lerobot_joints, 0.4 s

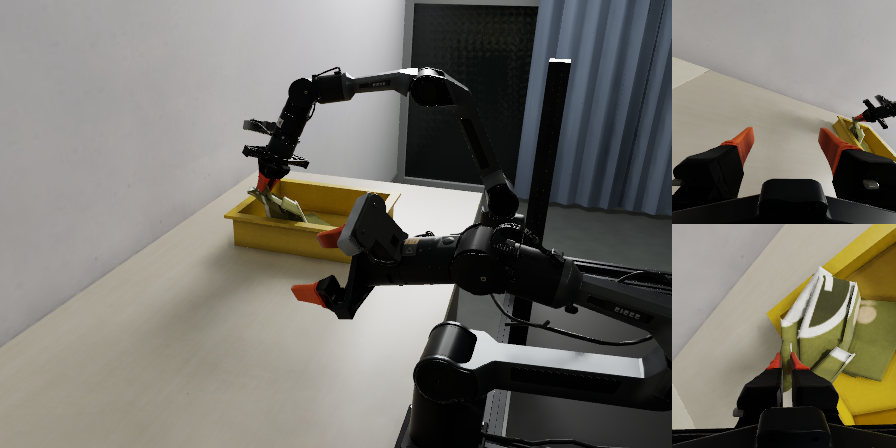R joints 3 122 -105 9 58 44, 491 -169 155, 36 19 -91, -48 -80 -35, 12. L joints -1 11 -14 -13 25 -11, 185 282 235, 96 -10 -27, 1 -93 37, 88. Camera -83 925 596, 32 -86 -40, -94 -35 1
{"right_j1.pos": 2.6, "right_j2.pos": 121.7, "right_j3.pos": -105.0, "right_j4.pos": 8.7, "right_j5.pos": 57.7, "right_j6.pos": 44.0, "right_grip.pos": 12, "left_j1.pos": -1.3, "left_j2.pos": 11.0, "left_j3.pos": -13.5, "left_j4.pos": -12.6, "left_j5.pos": 24.8, "left_j6.pos": -10.9, "left_grip.pos": 88}

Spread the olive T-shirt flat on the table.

{"right_j1.pos": 2.5, "right_j2.pos": 120.6, "right_j3.pos": -105.0, "right_j4.pos": 8.7, "right_j5.pos": 56.9, "right_j6.pos": 44.0, "right_grip.pos": 0, "left_j1.pos": -1.3, "left_j2.pos": 11.0, "left_j3.pos": -13.5, "left_j4.pos": -12.6, "left_j5.pos": 24.8, "left_j6.pos": -10.9, "left_grip.pos": 88}
